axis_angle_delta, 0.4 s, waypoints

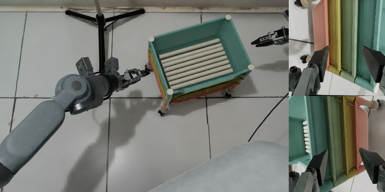R 367 -538 264, 33 69 -65, -11 -66 -75, 49. L 436 -117 265, 8 -75 -66, -12 -66 74, 50. Camera 116 35 1197, 26 -13 -96, -44 -90 0

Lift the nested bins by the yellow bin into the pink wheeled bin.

done
